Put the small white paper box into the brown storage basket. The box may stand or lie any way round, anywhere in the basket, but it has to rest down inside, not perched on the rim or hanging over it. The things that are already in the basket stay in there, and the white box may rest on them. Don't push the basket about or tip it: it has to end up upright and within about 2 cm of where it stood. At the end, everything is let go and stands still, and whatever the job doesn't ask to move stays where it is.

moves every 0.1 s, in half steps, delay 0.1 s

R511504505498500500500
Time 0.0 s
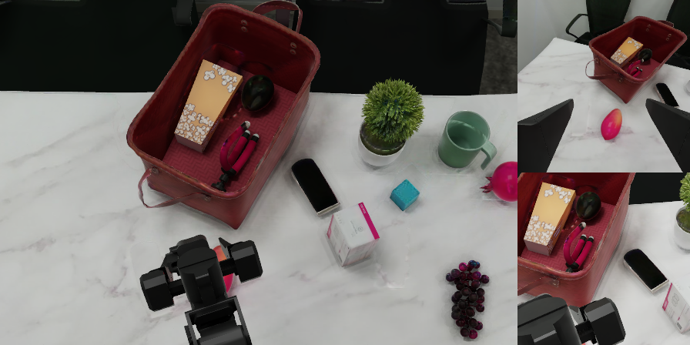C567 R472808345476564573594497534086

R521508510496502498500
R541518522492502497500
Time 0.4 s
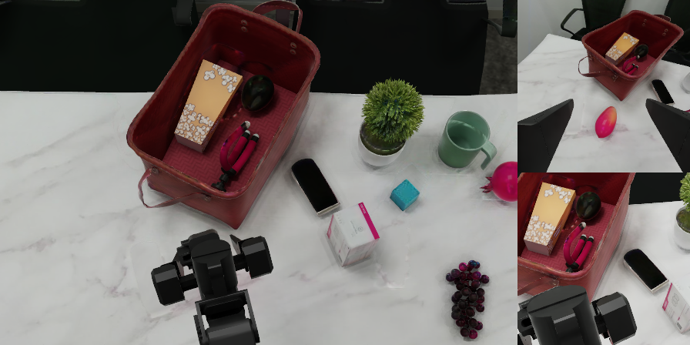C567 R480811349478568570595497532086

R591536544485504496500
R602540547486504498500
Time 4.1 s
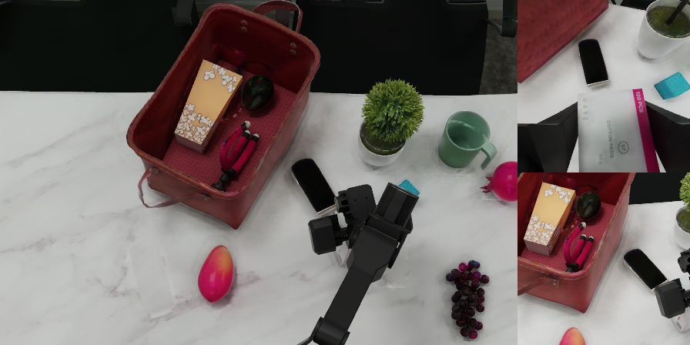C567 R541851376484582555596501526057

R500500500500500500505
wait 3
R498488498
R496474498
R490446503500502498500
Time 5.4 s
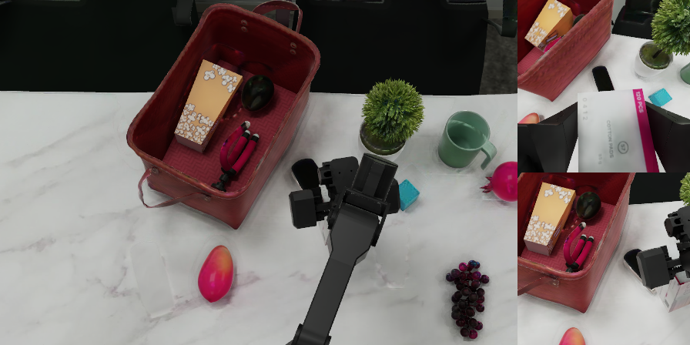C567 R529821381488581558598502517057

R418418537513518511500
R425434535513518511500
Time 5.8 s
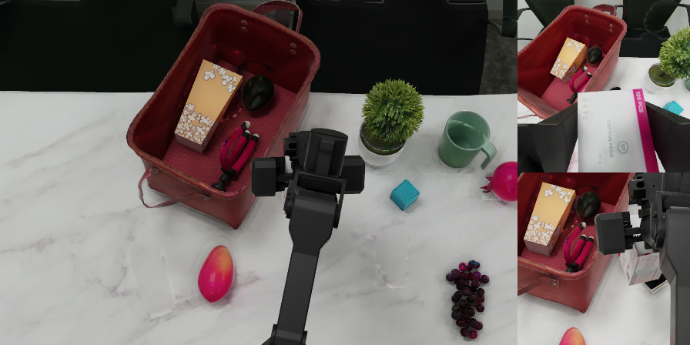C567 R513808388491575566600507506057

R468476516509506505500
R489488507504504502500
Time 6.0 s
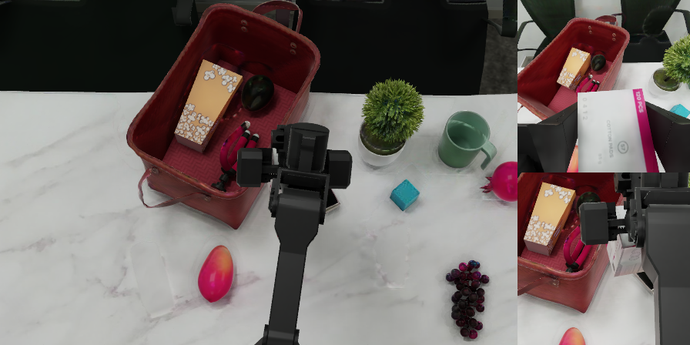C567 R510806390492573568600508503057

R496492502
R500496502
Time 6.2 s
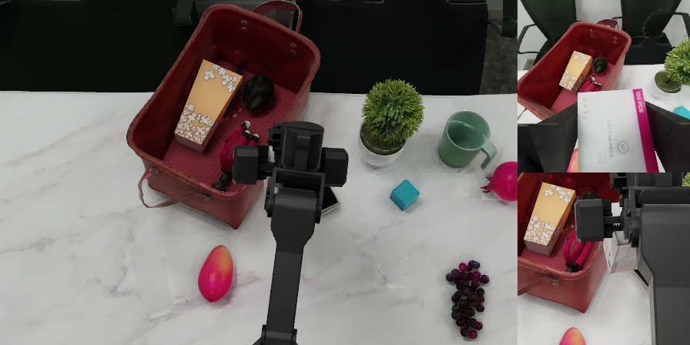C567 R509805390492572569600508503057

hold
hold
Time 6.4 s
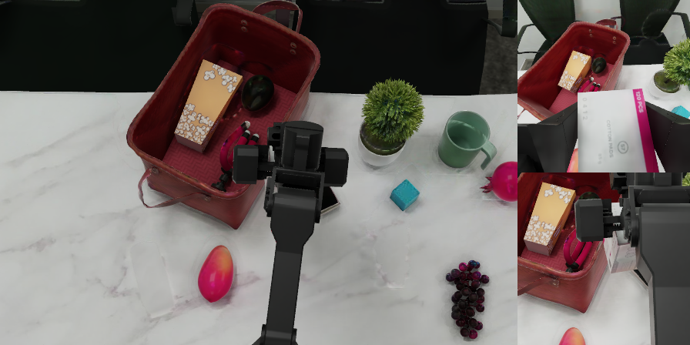C567 R509805390492572569600508503057

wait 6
R488496503
R477492507502500502500
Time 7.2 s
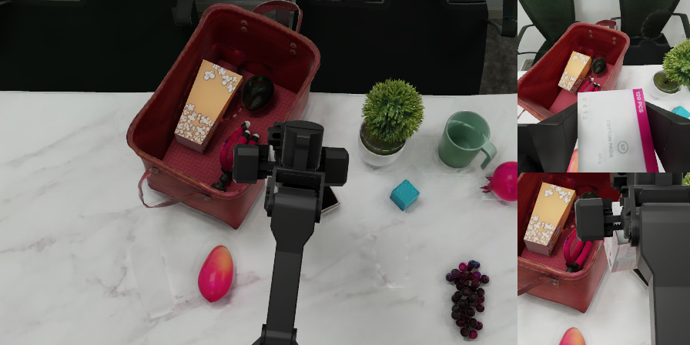C567 R509804390492572569600508503057

R453482515508504503500
R436474521511506505500
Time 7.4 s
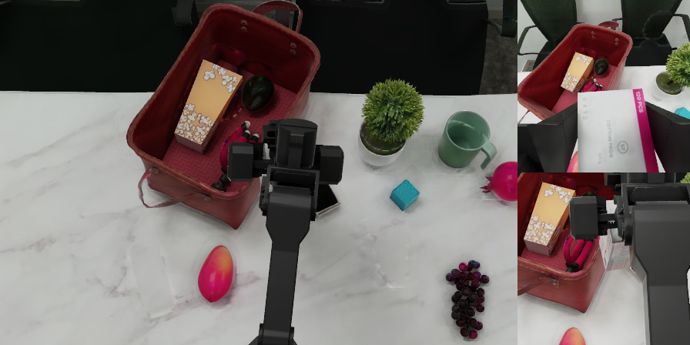C567 R505803392492571570600509503057

R421470527515508506500
R415472532517508508500
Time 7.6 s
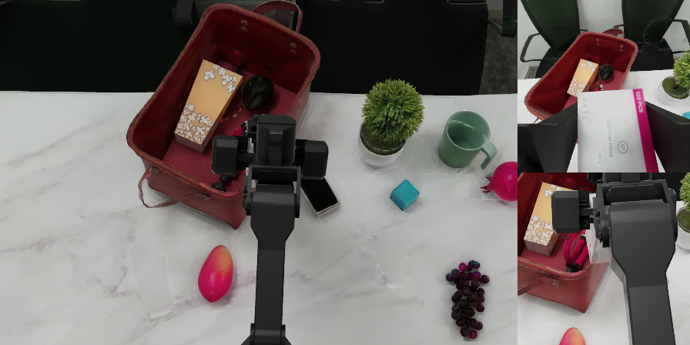C567 R496800394492567574599511501057

R416506538509508505500
R422530539502508504500
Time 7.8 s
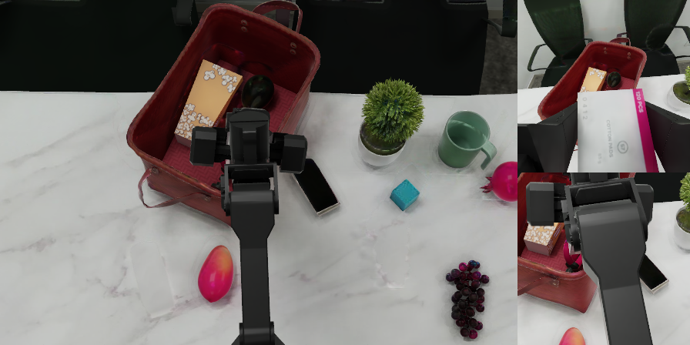C567 R488799398493563578599513499057

R440562537494508503500
R458580537488506501500
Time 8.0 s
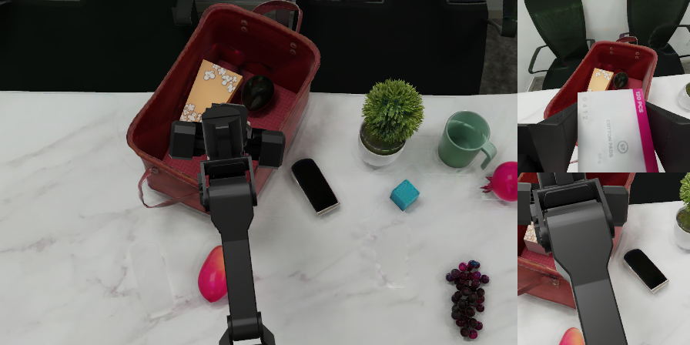C567 R480805402494564577599513496057

R470590534485506506500
R473590529485508510500
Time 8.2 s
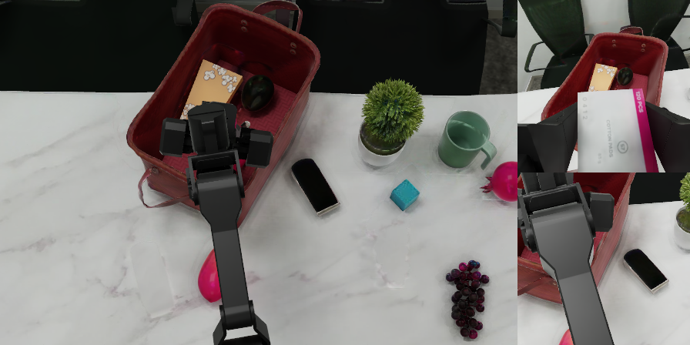C567 R477814405495568573599513494057

R475584525485510514500
R476580523487510513500
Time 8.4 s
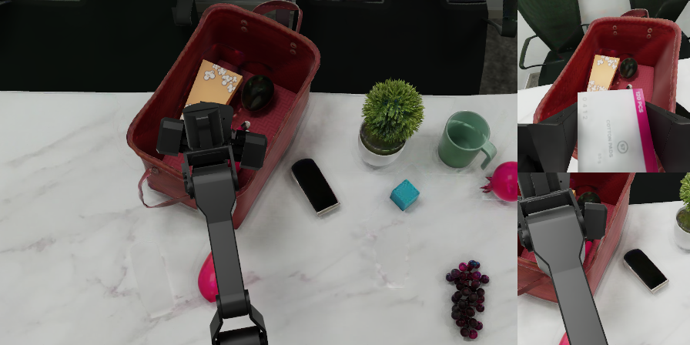C567 R475823407495571570598518489057

R478568521489508513500
R478558517491508511500
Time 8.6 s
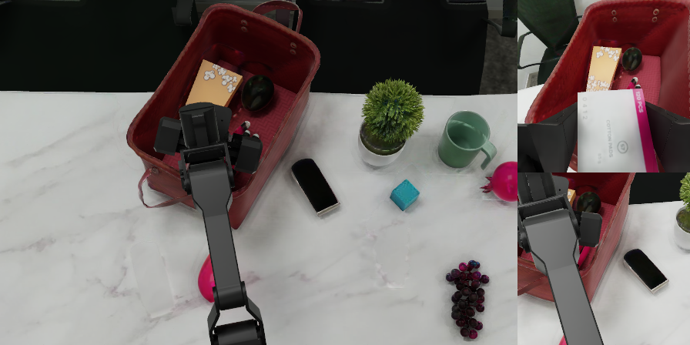C567 R473830409494574567597521485057

R477550515493506509500
R477546513495504509500
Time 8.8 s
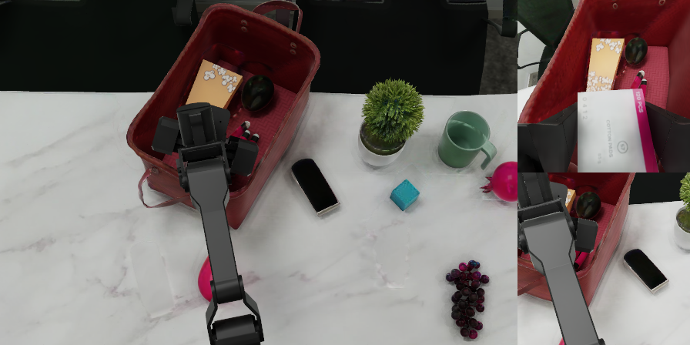C567 R471835410493576565595524482057

R481538510497504506500
R485534510496504504500
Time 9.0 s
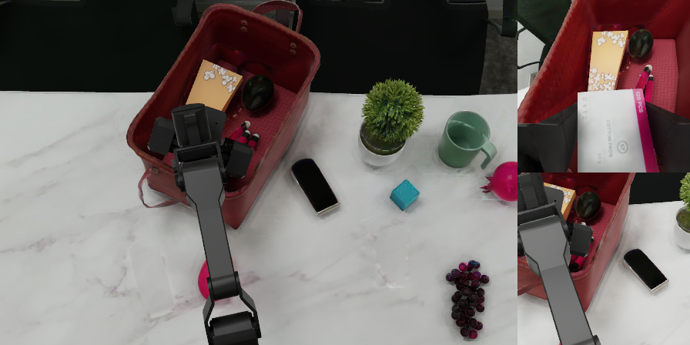C567 R469839411492576564595526481057

R485530508
R487528506498502502500
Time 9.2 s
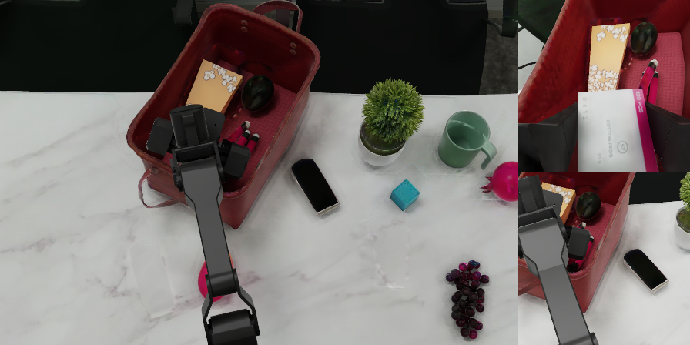C567 R467843412492577564594527479057

R491524505498502502500
R494522505496502502500
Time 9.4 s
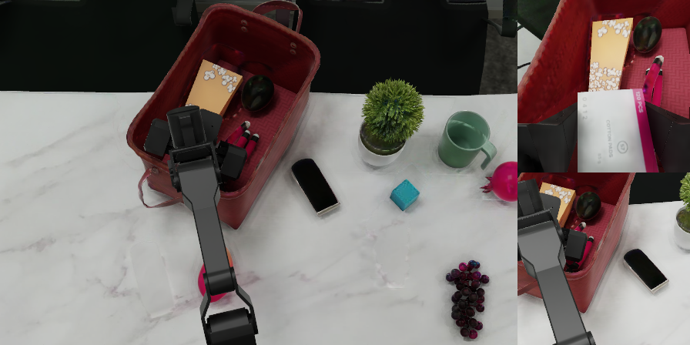C567 R466845412492577563594527479057

R496518502
R496518502
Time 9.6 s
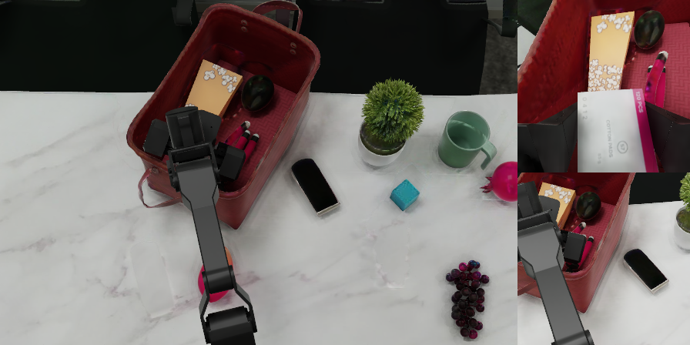C567 R466847412492578562594527478057

R498512500
hold
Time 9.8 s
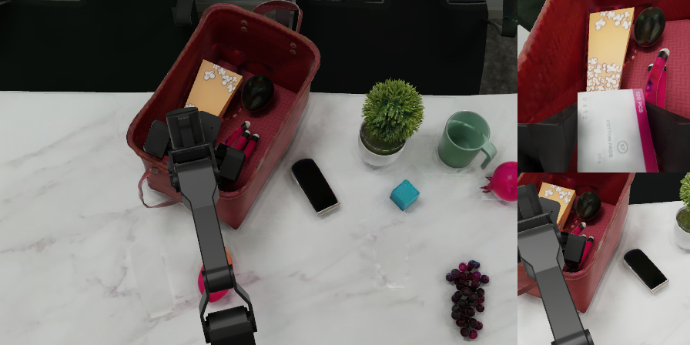C567 R466848413492577563594528478057

hold
hold
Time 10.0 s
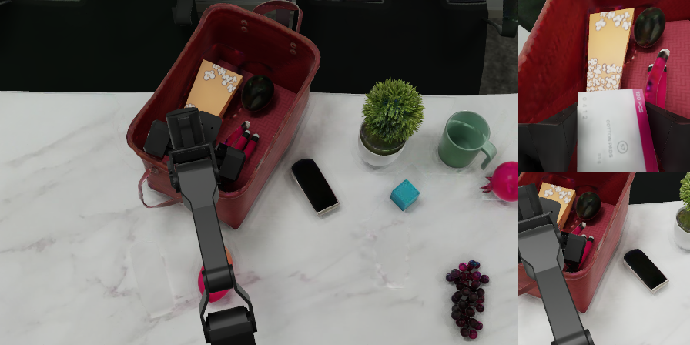C567 R466848413492577563594528478057

R500504500498500500518
R500504500498500500518
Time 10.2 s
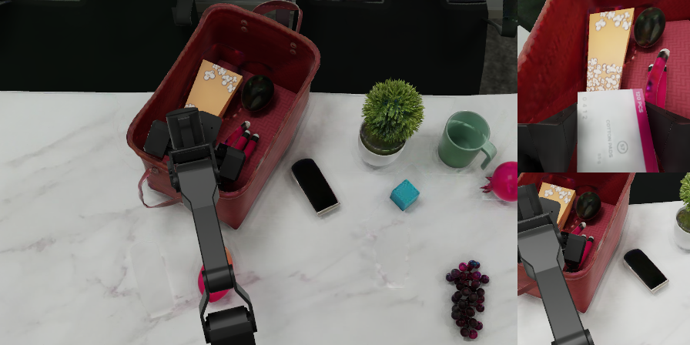C567 R466848413492578563593528478063

R500500500500500500511
hold
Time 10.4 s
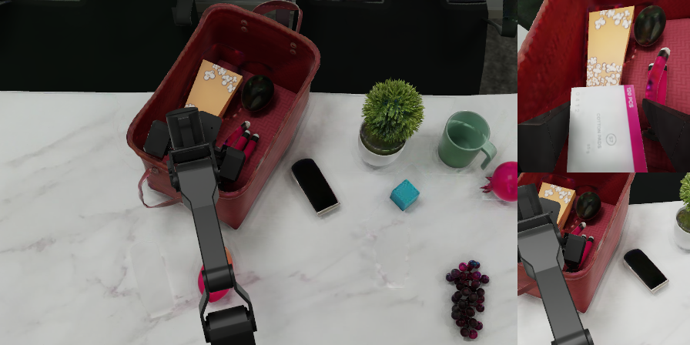C567 R465848413492578562593528478076

R498494498
R494486499
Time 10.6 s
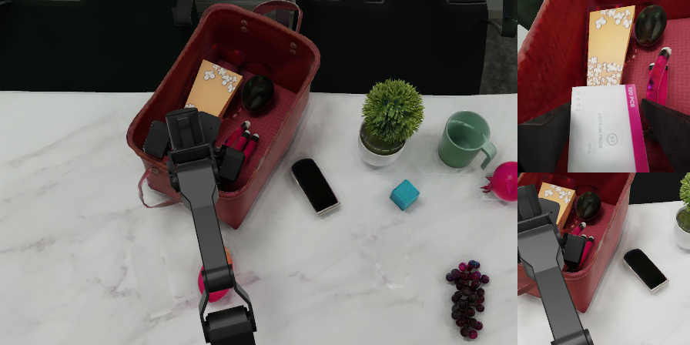C567 R465848413492578562593528478075

R490474497504496498500
R485464496508494497500
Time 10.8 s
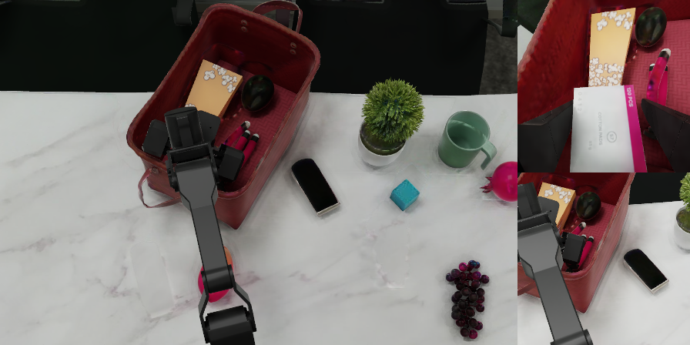C567 R464846412491577563594528478075

R489446491511488493500
R492434487513484490500
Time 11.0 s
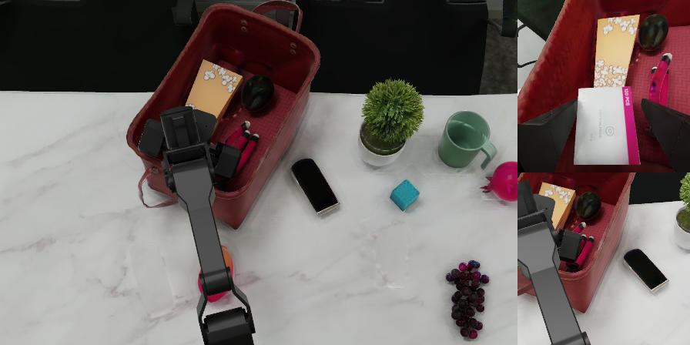C567 R463841412490575565595527483075

R501426472507490493500
R505422459
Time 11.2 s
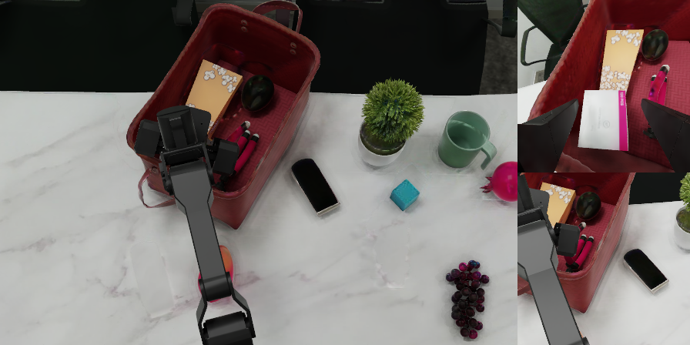C567 R463834410490573568596524489075

R507432453498506504500
R505442453497512508500
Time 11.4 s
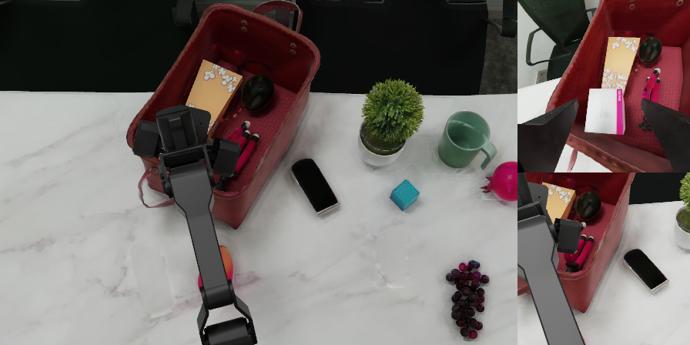C567 R463826405489573568596525488075

R505458459495512509500
R504466465497508506500
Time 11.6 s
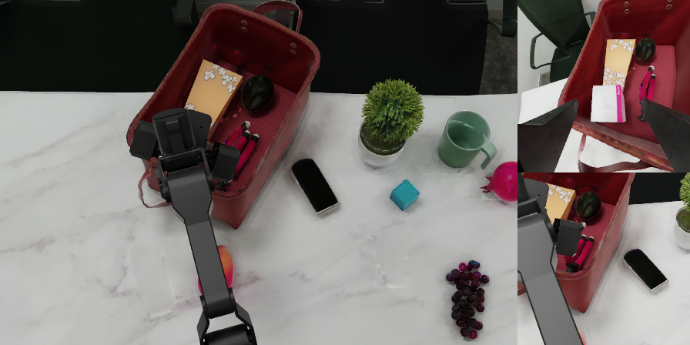C567 R463821401490574567594528482075

R504474477498506504500
R503484488
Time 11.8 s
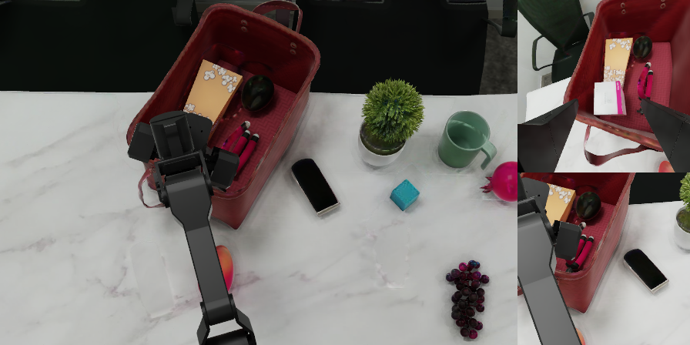C567 R464818398491574567593530480075

R502492496
hold
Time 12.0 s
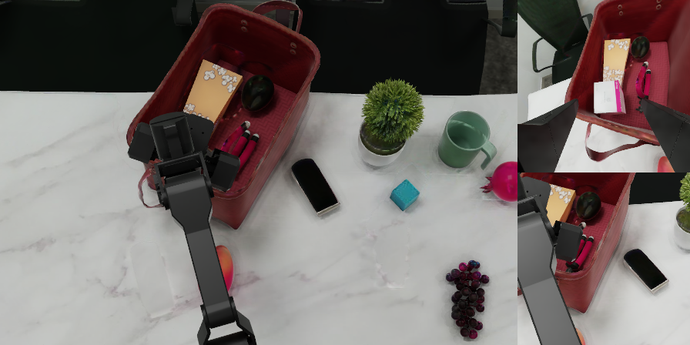C567 R464817398491574567593530479075

hold
hold
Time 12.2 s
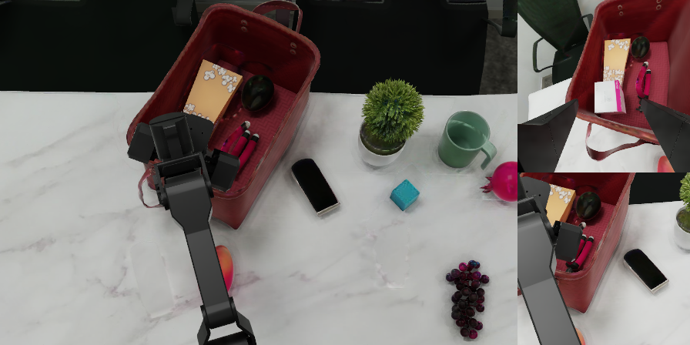C567 R464817398491574567593530479075

hold
hold
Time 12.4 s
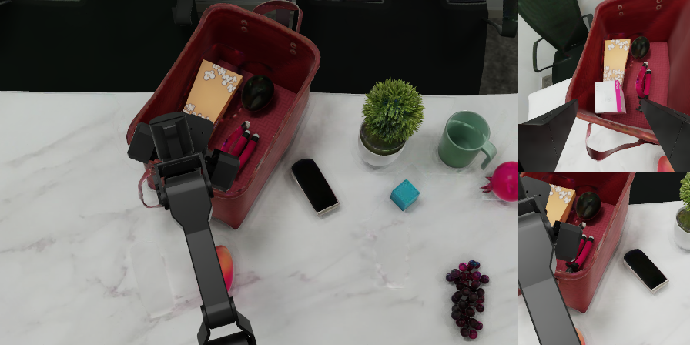C567 R464817398491574567593530479075

hold
hold
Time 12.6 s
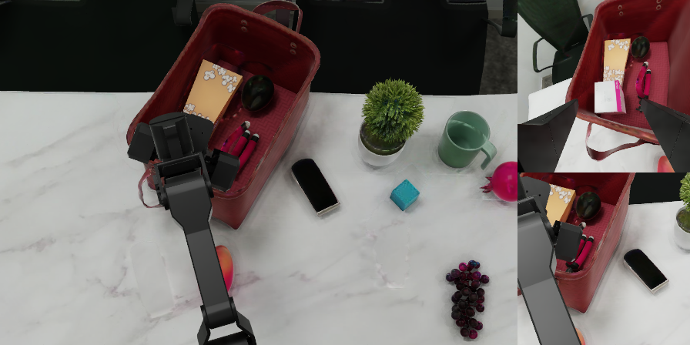C567 R464817398491574567593530479075

hold
hold
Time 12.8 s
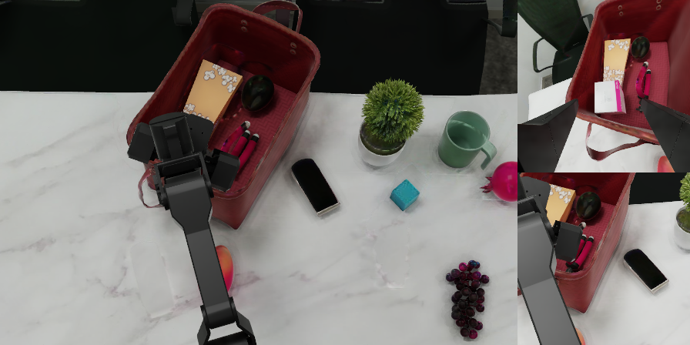C567 R464817398491574567593530479075

hold
hold
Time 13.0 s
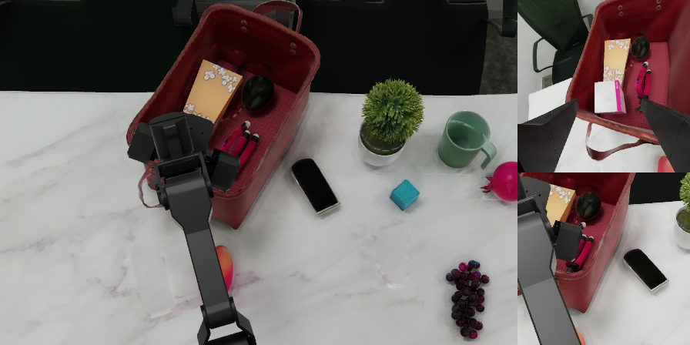C567 R464817398491574567593530480075

hold
hold
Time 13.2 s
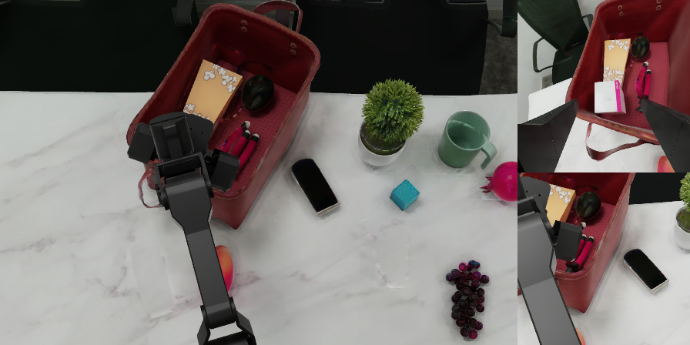C567 R464817398491574567593530480075

done
